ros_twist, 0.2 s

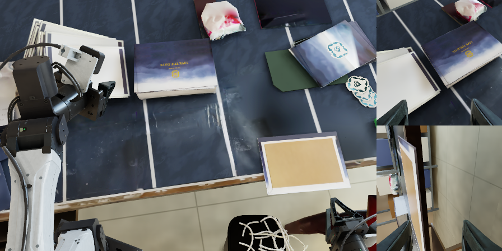R 291 -277 2, 82 44 -37, -33 -16 -93, 45. L 308 311 241, 82 -5 -57, -8 -100 -3, 56. Camera 1 9 915, 38 13 -92, 34 -94 1

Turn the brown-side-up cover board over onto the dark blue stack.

right_twist: {linear: {x: 0.000, y: -0.002, z: -0.001}, angular: {x: 0.00, y: 0.00, z: 0.00}}
right_gripper: {position: 0.045}
left_twist: {linear: {x: -0.096, y: 0.054, z: -0.014}, angular: {x: 0.04, y: -0.06, z: 0.31}}
left_gripper: {position: 0.057}
